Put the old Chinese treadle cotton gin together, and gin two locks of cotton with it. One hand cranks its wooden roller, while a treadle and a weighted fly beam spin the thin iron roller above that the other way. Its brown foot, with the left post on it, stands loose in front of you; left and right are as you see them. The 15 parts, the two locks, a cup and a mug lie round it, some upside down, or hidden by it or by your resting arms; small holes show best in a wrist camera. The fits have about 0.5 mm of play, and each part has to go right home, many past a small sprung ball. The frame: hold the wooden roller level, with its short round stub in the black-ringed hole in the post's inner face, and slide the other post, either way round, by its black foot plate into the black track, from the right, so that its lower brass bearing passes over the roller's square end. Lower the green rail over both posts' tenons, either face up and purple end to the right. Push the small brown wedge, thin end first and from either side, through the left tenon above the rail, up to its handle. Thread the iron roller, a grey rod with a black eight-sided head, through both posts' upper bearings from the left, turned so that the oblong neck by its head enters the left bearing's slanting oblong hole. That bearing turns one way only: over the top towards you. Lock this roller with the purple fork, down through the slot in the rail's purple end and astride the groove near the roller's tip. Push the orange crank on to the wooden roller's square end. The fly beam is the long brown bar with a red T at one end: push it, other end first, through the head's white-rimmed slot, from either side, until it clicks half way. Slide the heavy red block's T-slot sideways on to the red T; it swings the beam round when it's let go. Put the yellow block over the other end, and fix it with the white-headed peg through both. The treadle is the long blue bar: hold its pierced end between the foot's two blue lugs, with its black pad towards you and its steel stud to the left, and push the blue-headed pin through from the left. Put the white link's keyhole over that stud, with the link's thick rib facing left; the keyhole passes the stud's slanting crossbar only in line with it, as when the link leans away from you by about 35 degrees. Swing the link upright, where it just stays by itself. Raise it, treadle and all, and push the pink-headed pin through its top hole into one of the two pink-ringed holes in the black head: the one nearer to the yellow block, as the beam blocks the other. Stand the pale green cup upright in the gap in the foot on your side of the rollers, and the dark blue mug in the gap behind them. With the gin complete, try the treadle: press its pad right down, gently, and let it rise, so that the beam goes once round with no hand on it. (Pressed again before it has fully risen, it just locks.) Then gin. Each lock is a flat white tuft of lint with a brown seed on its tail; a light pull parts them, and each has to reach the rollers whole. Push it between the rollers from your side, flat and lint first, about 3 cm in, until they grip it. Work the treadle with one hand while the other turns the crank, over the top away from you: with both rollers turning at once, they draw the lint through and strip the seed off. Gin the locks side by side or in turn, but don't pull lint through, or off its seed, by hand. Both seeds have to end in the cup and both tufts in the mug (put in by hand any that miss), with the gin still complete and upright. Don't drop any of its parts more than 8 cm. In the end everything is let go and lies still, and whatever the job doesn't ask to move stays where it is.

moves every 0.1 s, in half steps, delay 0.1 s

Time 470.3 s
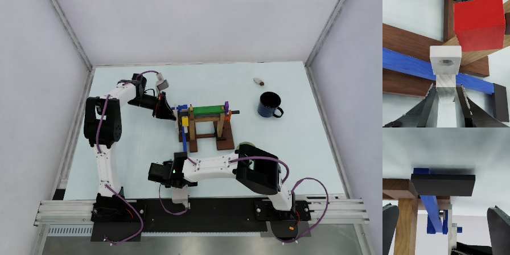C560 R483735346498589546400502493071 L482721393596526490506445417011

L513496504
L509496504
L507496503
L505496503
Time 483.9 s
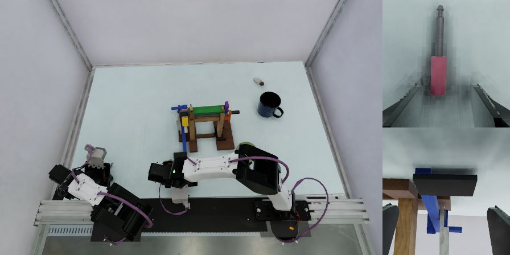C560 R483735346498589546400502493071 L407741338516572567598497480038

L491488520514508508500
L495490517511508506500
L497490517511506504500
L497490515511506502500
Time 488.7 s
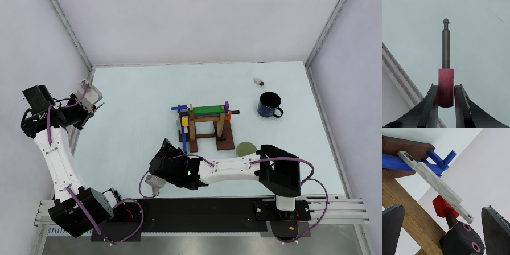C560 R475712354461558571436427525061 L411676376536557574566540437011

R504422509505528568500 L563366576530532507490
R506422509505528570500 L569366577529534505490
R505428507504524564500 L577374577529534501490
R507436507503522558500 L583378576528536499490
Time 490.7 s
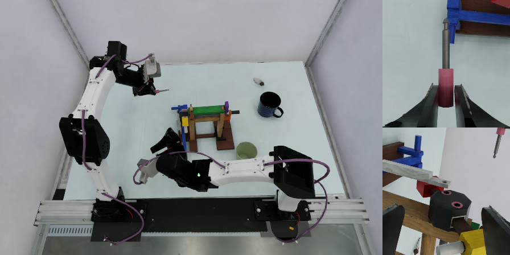C560 R475698355453534582483406530061 L463693402576562519514513402011

L522536410491512494490
L523534418493512493490
L528518442499510492490
L532502462504508491490
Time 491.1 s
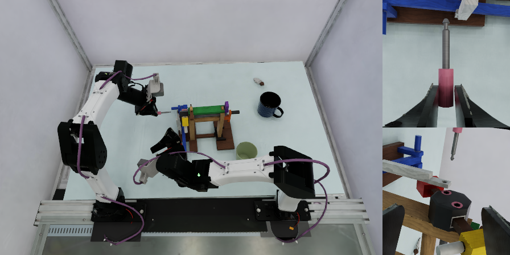C560 R475698355453534582483406530061 L465705386575566505510497400011

L528484487510504490490
L520474500512502490490
L514466510514500489490
L510466510515502491490
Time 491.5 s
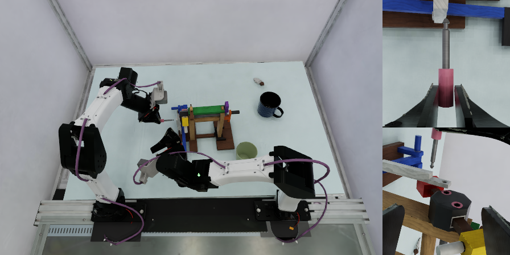C560 R475698355453534582483406530061 L467708382575566502507495400011

L510466508513502492490
L509466506513502492490
L509468506511502492490
L509474504509502492490
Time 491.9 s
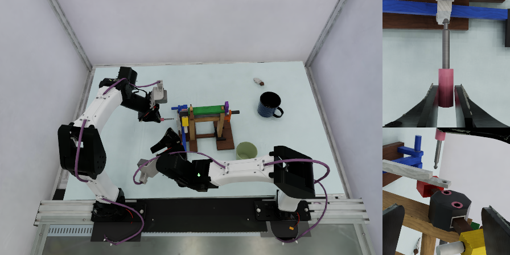C560 R475698355453534582483406530061 L467707382576565504507498400011

L509484502505502493490
L507492503503502493490
L505496503
L502498502
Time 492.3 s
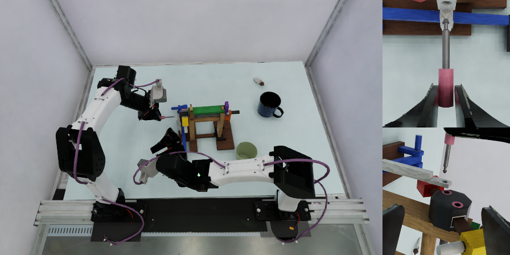C560 R475698355454535582482406530061 L468704382577563506507500400011

hold
hold
hold
hold
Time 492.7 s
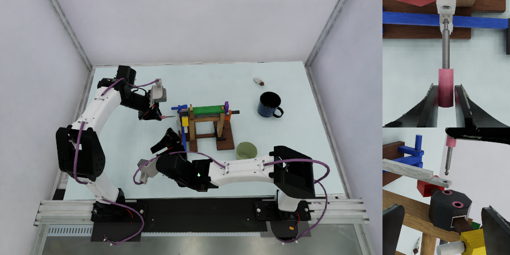C560 R475698355454535582482406530061 L469704382578562505506500400011

L504502501498500502490
L511502502499500504490
L511500502
L509500504
L503502506
L497504507
L497504507499496504490
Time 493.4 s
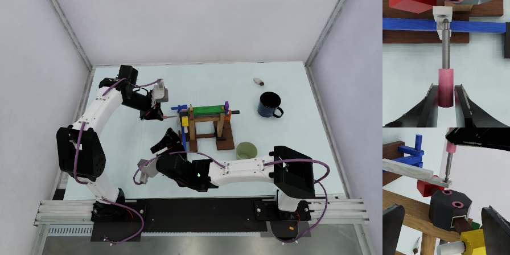C560 R475698355454535582482406530061 L471703382578562505505501400011

L497504507499498504490
L497504507
L497506505
L496510501497498505490
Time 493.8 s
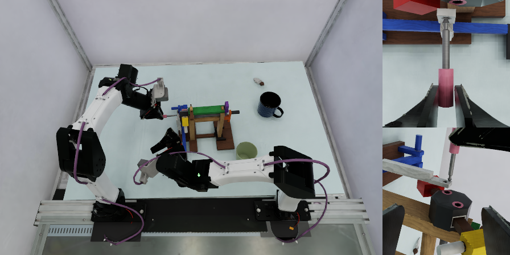C560 R475698355454535582482406530061 L471702383578562506506502400011

L496512499497498505490
L498512498
L498508498
L500506498
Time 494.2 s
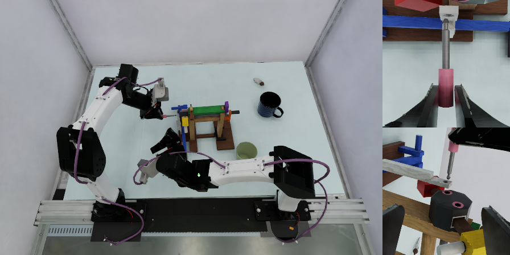C560 R475698355454535581482406530061 L470703383577563506507501400011

L500506498
L500504498
hold
hold
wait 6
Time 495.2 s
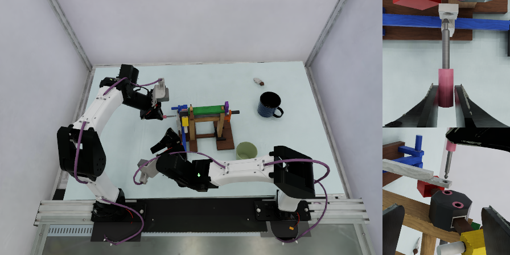C560 R475698355454535581482406530061 L470704383577564505507500400011

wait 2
L506498501
L512498500
L516498499
L520498500
L518498501
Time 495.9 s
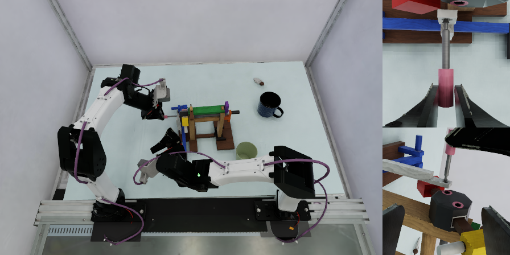C560 R475698355454535581482406530061 L472704383577563505506501400011

L516498501
L511498502
L507498503
hold
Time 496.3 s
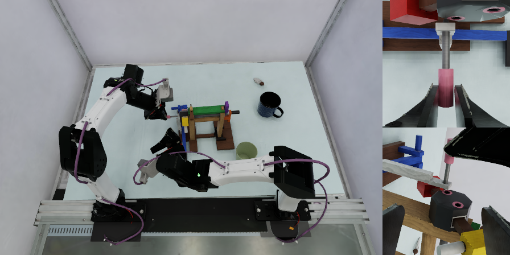C560 R475698355454535581482406530061 L474704383577563505506500400011

hold
hold
L495492497
L488484490
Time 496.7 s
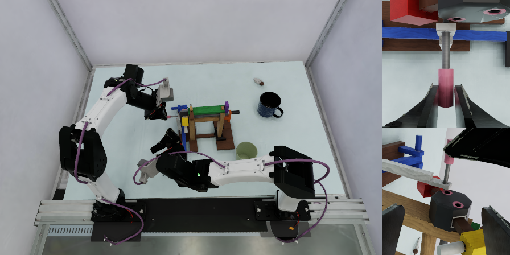C560 R475698355454535581482406530061 L474704383577563505506500400011

L485478483
L483470475
L489464465
L491456463502502500490
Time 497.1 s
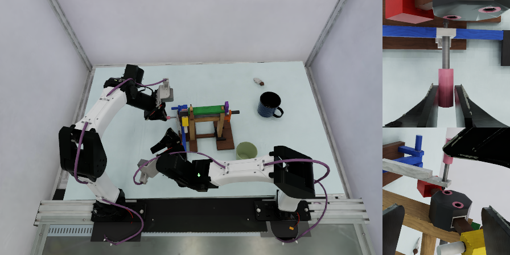C560 R475698355454535581482406530061 L474703381577564504507498400011

L495456460
L496458458
L496466468
L497472474
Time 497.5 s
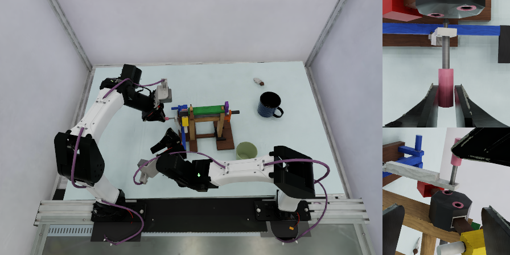C560 R475698355454535581482406530061 L473699378577564505507500400011

L498480480
L499484482
L499484484
L499484484
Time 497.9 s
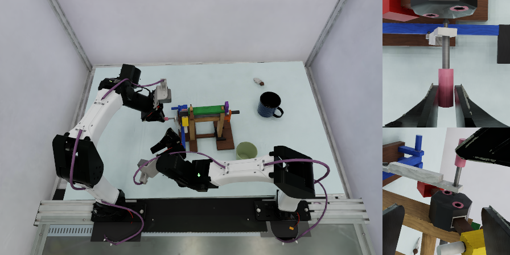C560 R475698355454535581482406530061 L473699377577564505507499400011

L499484486
L498488490
L499494494
hold
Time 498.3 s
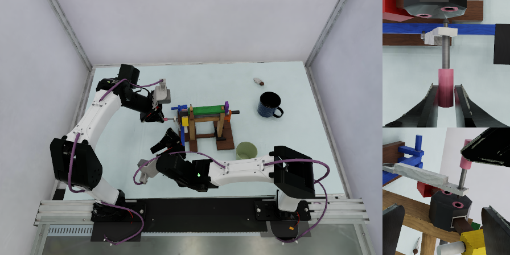C560 R475698355454535581482406530061 L472696375577564505506500400011

hold
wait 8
L508500501
L512500500500500500490
L510500500
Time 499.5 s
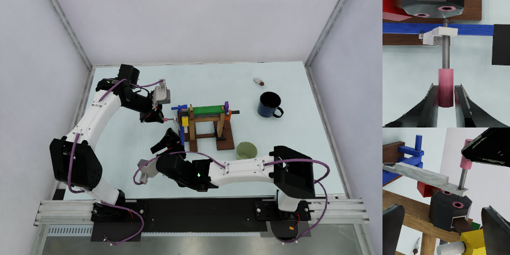C560 R475698355454535581482406530061 L473697375577564505506500400011

L508500501
L505500503
L503500506
L503498506
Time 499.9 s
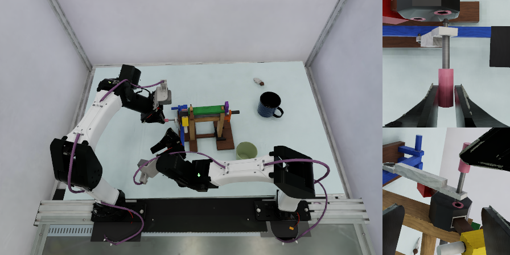C560 R475698355454535581482406530061 L473697374577564504505500400011

L503498506
L503498506
L503498504
hold
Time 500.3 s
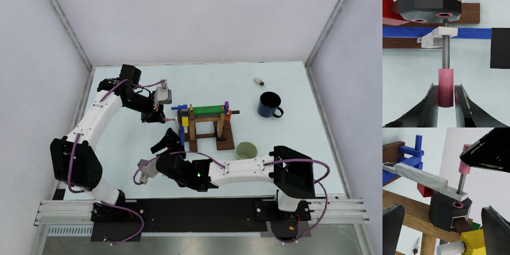C560 R475698355454535581482406530061 L474696375577564504506500400011

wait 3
L500500502
L504500501
L509500502
L511500502
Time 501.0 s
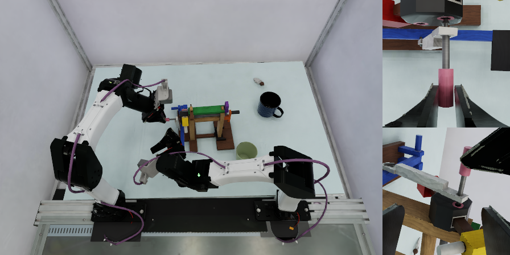C560 R475698355454535581482406530061 L475696375577564504506500400011

L511500504
L511500504
L509500502
L505502503
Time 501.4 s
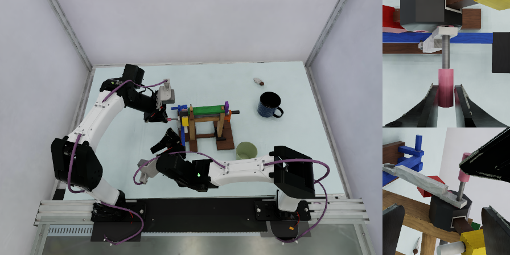C560 R475698355454535581482406530061 L476696375577564505506500400011

hold
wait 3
L504500501
L508500501
L514500501
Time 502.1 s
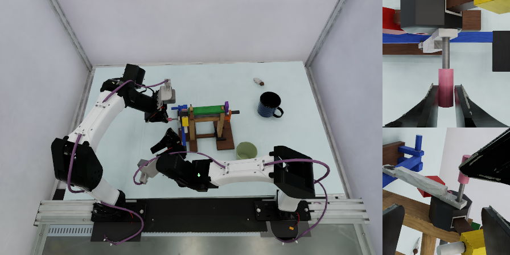C560 R475698355454535581482406530061 L477696375577564505506500400011

L519500503
L523500502
L523500504
L525500503
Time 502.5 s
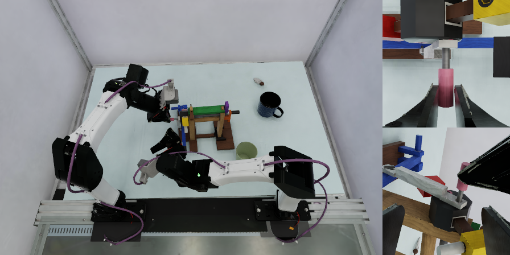C560 R475698355454535581482406530061 L479696375576564506506501400011

L523500504
L519500503
L516496501499502496490
L518494501501504494490
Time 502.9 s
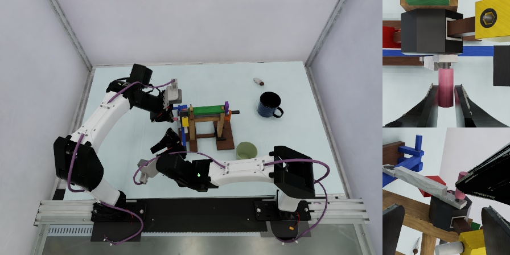C560 R475698355454535581482406530061 L482696375576564506507501400011

L522492500501506492490
L522492500501506492490
L520492500501506492490
L514492499499504492490
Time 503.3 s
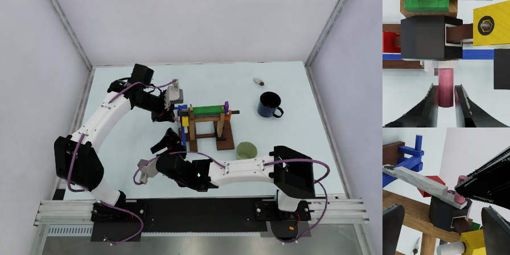C560 R475698355454535581482406530061 L483696375577564506506502400011

L514492499499504492490
L514492499499504492490
L514492499499504494490
L514492499501504494490
L514492499501504494490
L512492500501504494490
L512492500501504494490
L512492500501504494490
L512492500501504494490
L512492500501504494490
R507488493494502501500 L512492500501504494490
R514478487489506504500 L513492502501504494490
R526466485483510507500 L513492502501504494490
